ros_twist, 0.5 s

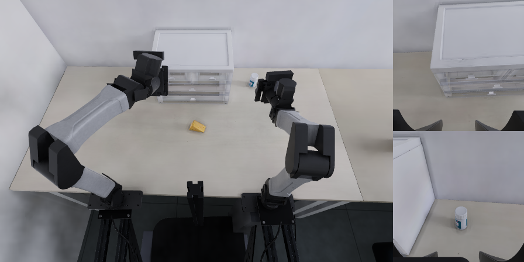R 451 -308 122, 94 11 -33, 11 -99 -3, 62. L 372 128 240, 80 -4 -60, -6 -100 -2, 48. Camera -166 -37 876, 48 3 -87, 1 -100 -2

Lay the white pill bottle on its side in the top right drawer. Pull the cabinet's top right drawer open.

right_twist: {linear: {x: 0.069, y: -0.009, z: -0.061}, angular: {x: 0.03, y: -0.31, z: 0.08}}
right_gripper: {position: 0.062}
left_twist: {linear: {x: 0.023, y: -0.109, z: -0.020}, angular: {x: 0.00, y: -0.08, z: -0.01}}
left_gripper: {position: 0.048}
